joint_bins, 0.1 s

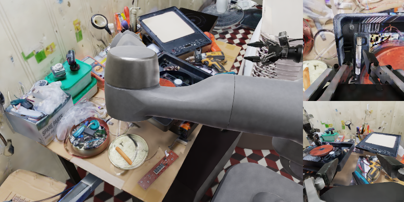R joints -141 60 55 126 33 26 -7, 272 -329 222, 96 20 -22, 21 -98 4, 88. L joints -27 -70 84 -70 -149 37 -41, 580 51 94, 14 -14 -98, -14 -98 13, 22. Camera 133 566 833, 37 -55 -74, -83 -56 0

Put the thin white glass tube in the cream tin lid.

128 128 128 128 128 128 128 255 129 127 128 130 129 128 129 61
